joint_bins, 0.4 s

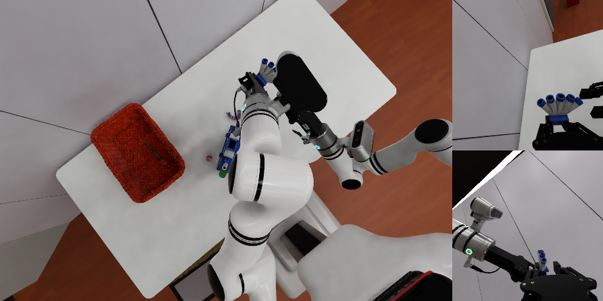R joints 38 104 -3 74 -77 -103 -13, 442 -139 330, 88 17 45, 37 -84 -40, 29. L joints -84 -111 -104 -64 -35 88 -140, 502 -100 323, 47 -47 -74, -88 -17 -45, 22. Camera 381 80 825, 8 -6 -100, -61 -79 0

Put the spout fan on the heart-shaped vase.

128 128 128 128 128 128 128 116 127 128 128 129 128 127 128 0
